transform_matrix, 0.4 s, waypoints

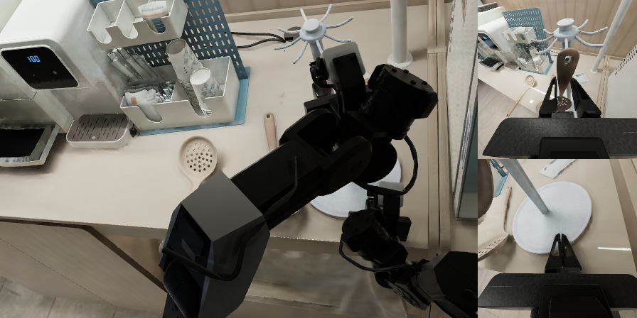R 435 91 23, 85 25 -46, 12 -95 -30, 0. L 445 132 362, 83 47 -30, 45 -88 -14, 23. Camera -5 4 871, 50 36 -79, 22 -93 -29
right matrix: 0.508 0.118 0.853 0.435 -0.206 -0.945 0.253 0.091 0.836 -0.304 -0.456 0.023; gripper: 0.000
left matrix: 0.330 0.452 0.829 0.445 0.018 -0.881 0.473 0.132 0.944 -0.141 -0.299 0.362; gripper: 0.023

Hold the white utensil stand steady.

right matrix: 0.545 0.100 0.833 0.428 -0.164 -0.961 0.223 0.080 0.823 -0.258 -0.507 -0.003
left matrix: 0.310 0.454 0.835 0.458 0.074 -0.887 0.455 0.134 0.948 -0.080 -0.309 0.355; gripper: 0.000
